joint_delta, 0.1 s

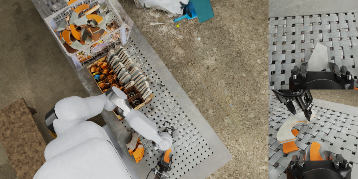R joints -76 53 -10 75 24 9 0, 323 -178 10, 66 41 -63, 53 -85 0, 48. L joints 29 -85 51 -71 -97 16 -65, 399 -84 51, 32 -2 -95, -6 -100 1, 56. Camera 155 -23 1482, 14 23 -96, 84 -54 0

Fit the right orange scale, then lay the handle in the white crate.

R500498498501497495500459 L500500500500500500500459
